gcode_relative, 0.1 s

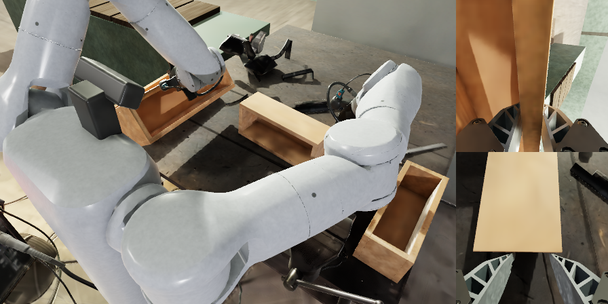R 610 -133 127, 16 43 -89, 99 -5 16, 40. L 434 331 211, 27 79 -55, -2 58 82, 14. Camera -103 -355 706, 55 48 -68, 66 -76 0

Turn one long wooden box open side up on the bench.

T1 G91 G1 X0.0 Y0.0 Z0.0 A0.0 B0.0 C0.0 S40.0
T2 G91 G1 X0.2 Y-0.1 Z7.7 A-2.6 B0.0 C-0.2 S0.0
